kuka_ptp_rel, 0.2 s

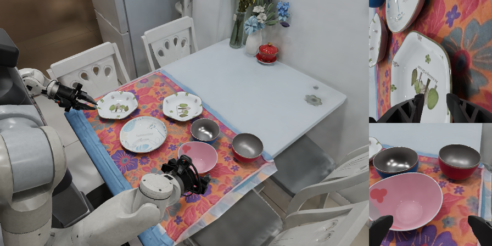R joints -114 -82 124 -133 -10 48 56, 356 -297 148, 78 24 -58, 30 -95 0, 82. L joints 144 -66 -124 -125 44 -38 -35, 262 285 71, 64 -44 -63, -63 17 -76, 24. Camera 66 -593 832, 43 52 -74, 77 -64 0

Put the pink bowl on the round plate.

L: PTP_REL {A1 0.56, A2 0.23, A3 -0.89, A4 -0.97, A5 -1.27, A6 0.35, A7 -0.83}
L: GRIP(25.3)
